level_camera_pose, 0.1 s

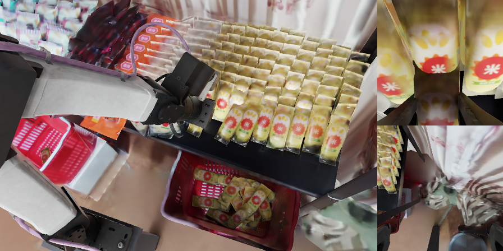R 412 248 87, 12 89 43, 96 1 -29, 90. L -48 538 321, 23 86 45, 88 1 -47, 34. Camera 1022, -13 88 45, 99 15 0
R603562272512589543596501471090 L488635330523586545588501453034

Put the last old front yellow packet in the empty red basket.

L488634330523587544588501453032
